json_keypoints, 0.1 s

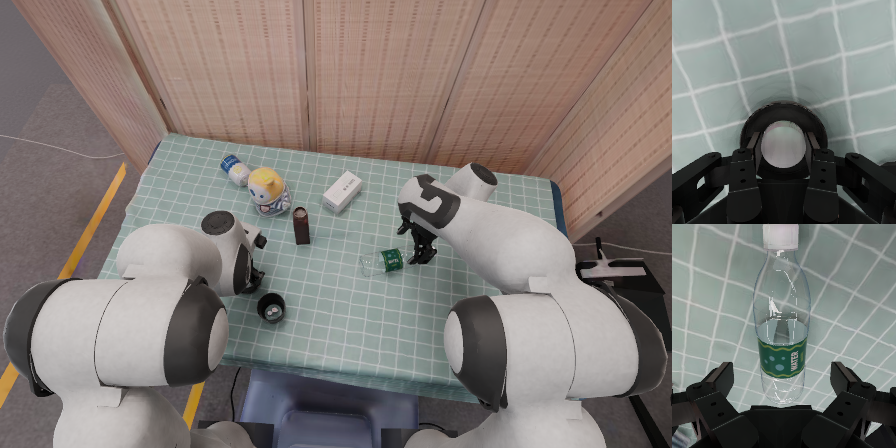R 512 -195 112, -9 33 -94, -97 -26 0, 85. L 434 251 28, 0 0 -100, -37 -93 0, 38. Camera 63 7 1041, 48 -1 -88, 3 -100 2
{"right": {"points": [522.9, -235.4, 224.4, 562.8, -181.9, 111.7, 461.5, -208.9, 111.8]}, "left": {"points": [434.2, 250.7, 148.3, 423.1, 224.1, 28.2, 444.6, 278.0, 28.4]}}

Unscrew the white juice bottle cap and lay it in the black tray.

{"right": {"points": [522.8, -233.6, 220.5, 562.8, -180.2, 107.7, 461.3, -207.2, 107.8]}, "left": {"points": [434.3, 250.7, 148.2, 420.6, 218.0, 28.2, 446.9, 284.4, 28.3]}}
